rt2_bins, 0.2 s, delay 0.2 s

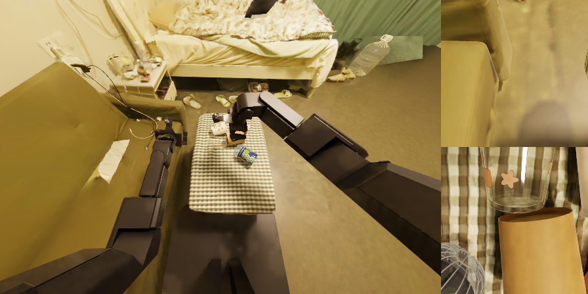R 577 -34 161, 14 17 -97, 99 5 16, 98. L 608 260 101, 84 7 -53, 0 -99 -14, 99. Base. Camera 218 23 617, 51 0 -86, 0 -100 0

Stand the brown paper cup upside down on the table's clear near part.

0 144 124 118 99 133 137 0 128 128 128 128 128 128 2 128 128 128
